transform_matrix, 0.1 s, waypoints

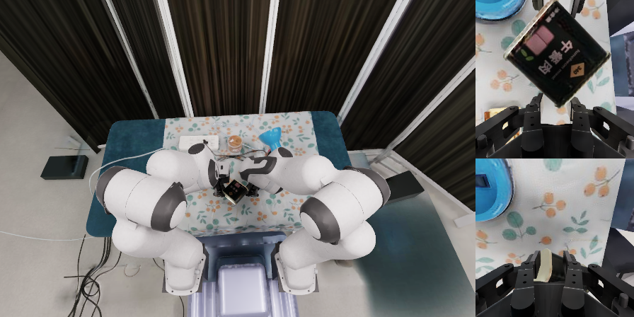R 287 -43 104, -7 40 -91, -99 7 10, 32. L 291 86 85, -14 -26 -96, -99 3 14, 32. Camera -193 7 1229, 50 0 -86, 0 -100 0
right matrix: -0.106 -0.992 -0.068 0.287 -0.913 0.070 0.401 -0.043 -0.394 0.105 -0.913 0.104; gripper: 0.032
left matrix: 0.002 -0.990 -0.140 0.291 -0.966 0.034 -0.256 0.086 0.258 0.136 -0.956 0.085; gripper: 0.032

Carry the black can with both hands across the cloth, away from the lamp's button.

right matrix: -0.077 -0.990 -0.118 0.279 -0.913 0.022 0.408 0.037 -0.401 0.139 -0.906 0.106
left matrix: 0.017 -0.990 -0.141 0.284 -0.958 0.024 -0.287 0.115 0.287 0.140 -0.948 0.107
